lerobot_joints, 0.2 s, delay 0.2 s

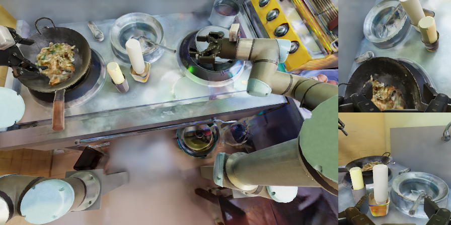R joints 72 -84 130 -157 -20 -245, 534 -133 261, 40 86 -31, 90 -43 -4, 87. L joints 81 -115 126 -136 -96 -117, 452 411 321, 54 -18 -82, -81 -35 -46, 82. Camera 82 16 753, 32 -6 -94, -6 -100 4
{"right_j1.pos": 72.3, "right_j2.pos": -84.0, "right_j3.pos": 130.4, "right_j4.pos": -157.0, "right_j5.pos": -19.7, "right_j6.pos": -245.2, "right_grip.pos": 99, "left_j1.pos": 81.3, "left_j2.pos": -114.7, "left_j3.pos": 125.8, "left_j4.pos": -136.4, "left_j5.pos": -95.7, "left_j6.pos": -117.3, "left_grip.pos": 94}

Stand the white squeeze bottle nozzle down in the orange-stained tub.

{"done": true}
